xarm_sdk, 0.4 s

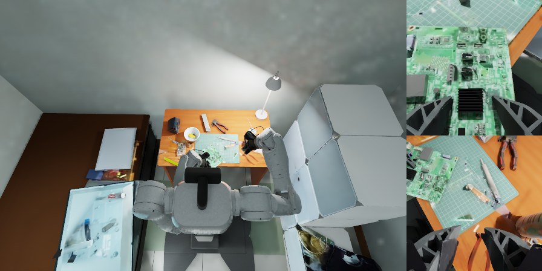R 409 -239 135, 27 39 -88, 82 -58 0, 31. L 345 -6 16, 30 -36 -88, -76 -64 0, 47. Camera -180 -24 1301, 50 3 -87, 3 -100 -2
right.set_servo_cartesian([409.1, -238.5, 135.4, -179.8, -28.3, 54.7])
right.set_gripper_position(338)
left.set_servo_cartesian([344.5, -5.9, 16.4, 179.7, -28.2, -49.7])
left.set_gripper_position(507)

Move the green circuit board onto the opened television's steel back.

right.set_servo_cartesian([409.3, -238.3, 135.2, -179.8, -28.3, 54.6])
right.set_gripper_position(341)
left.set_servo_cartesian([344.5, -5.8, 16.4, 179.8, -27.9, -49.8])
left.set_gripper_position(468)
